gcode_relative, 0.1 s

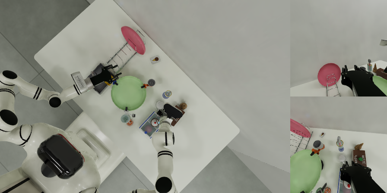R 454 -195 119, 31 16 -94, 18 -98 -10, 21. L 435 132 244, 93 -33 -14, -34 -94 -8, 36. Camera 368 -105 1354, 6 4 -100, 68 -73 1

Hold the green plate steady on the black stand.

T1 G91 G1 X-2.9 Y15.7 Z5.3 A1.9 B0.9 C1.7 S20.6
T2 G91 G1 X-1.2 Y-8.7 Z3.5 A0.9 B2.5 C-1.1 S35.6
